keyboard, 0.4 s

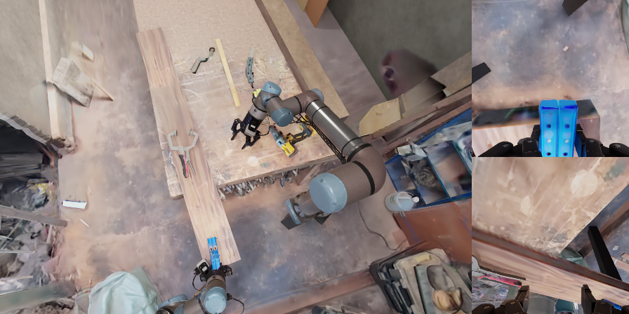R 11 1167 499, -45 77 -46, 72 1 -70, 62. L -90 1325 -45, -7 94 33, -98 0 -20, 40. Camera 1397, 0 94 35, 100 0 0

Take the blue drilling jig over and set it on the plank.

R> x1 L> r24 x40
